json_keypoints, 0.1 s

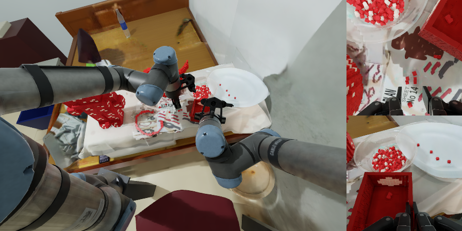R 442 24 69, 68 4 -74, 4 -100 -2, 7. L 466 196 50, 0 0 -100, -85 -53 0, 36. Camera 121 27 654, 42 25 -88, 27 -95 -14
{"right": {"points": [361.3, 19.1, 157.5, 441.9, 37.5, 69.5, 443.0, 10.7, 69.0]}, "left": {"points": [465.5, 196.3, 170.5, 442.1, 180.8, 50.5, 489.7, 210.8, 50.5]}}

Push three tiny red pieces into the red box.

{"right": {"points": [361.4, 19.1, 157.6, 442.2, 34.1, 69.6, 443.0, 14.1, 69.2]}, "left": {"points": [464.6, 197.2, 165.5, 440.9, 182.0, 45.5, 488.1, 211.8, 45.4]}}
